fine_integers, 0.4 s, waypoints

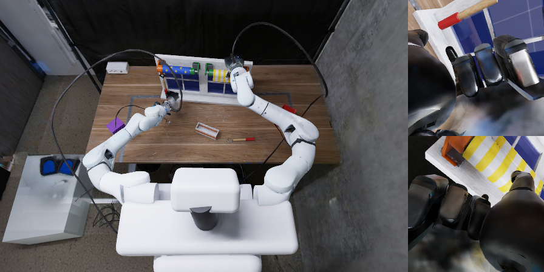R 704 -105 336, 32 -3 -95, -94 9 -32, 52, tips -28 -130 246, -26 -195 247, -5 -142 145, 20 -138 143, 37 -147 131. L 671 246 120, 68 51 -52, 62 -78 5, 31, tips -43 146 231, -43 187 229, -20 155 132, 0 156 130, 15 166 116. Camera -180 -10 1308, 46 2 -89, 2 -100 -2
70360,-10502,33575,-19510,21481,-3524,5244,-2767,-13029,24628,-2602,-19523,24669,-505,-14209,14483,2044,-13803,14329,3666,-14737,13108,67094,24635,12018,-23654,-8706,-13550,3139,-4323,14580,23086,-4263,18684,22857,-1968,15459,13238,17,15556,13018,1478,16597,11598

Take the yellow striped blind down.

71854,-10794,29925,-19445,21474,-3537,5440,-2765,-13041,24627,-2580,-19455,24664,-506,-14211,14481,2052,-13791,14347,3666,-14737,13107,67073,24645,12023,-23663,-8695,-13550,3384,-4298,14639,23067,-4237,18616,22837,-1970,15461,13235,17,15556,13017,1477,16599,11596
